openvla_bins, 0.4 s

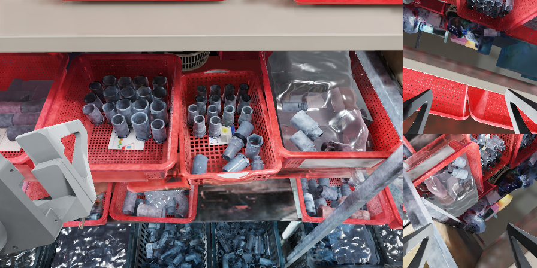R 316 -13 359, -35 -13 93, -79 -49 -37, 89. L -152 11 255, 0 -53 85, -95 27 17, 89. Camera 600, 1 -58 -81

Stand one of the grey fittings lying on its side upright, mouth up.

95 140 154 80 95 122 253 128 128 128 128 128 128 252
